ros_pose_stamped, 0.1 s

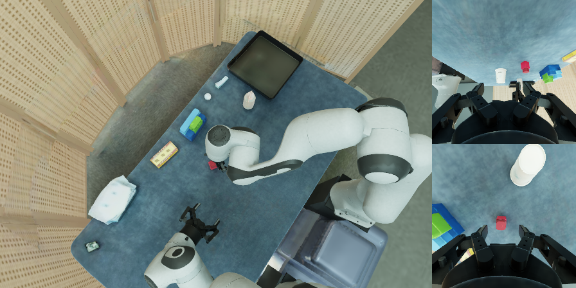R 552 -42 121, 2 1 -100, -85 52 -1, 66. L 456 156 158, -3 -82 -58, 100 -5 2, 85. Camera 398 184 1262, 16 -24 -96, -82 -57 0
right_pose: {position: {x: 0.5517, y: -0.0418, z: 0.1214}, orientation: {x: -0.491, y: 0.871, z: -0.003, w: 0.010}}
right_gripper: {position: 0.0660}
left_pose: {position: {x: 0.4564, y: 0.1560, z: 0.1584}, orientation: {x: 0.647, y: 0.608, z: -0.328, w: 0.322}}
left_gripper: {position: 0.0848}

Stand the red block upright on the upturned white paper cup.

right_pose: {position: {x: 0.5659, y: -0.0354, z: 0.0932}, orientation: {x: -0.485, y: 0.874, z: 0.001, w: 0.000}}
right_gripper: {position: 0.0663}
left_pose: {position: {x: 0.4450, y: 0.1715, z: 0.1735}, orientation: {x: 0.651, y: 0.602, z: -0.339, w: 0.315}}
left_gripper: {position: 0.0847}
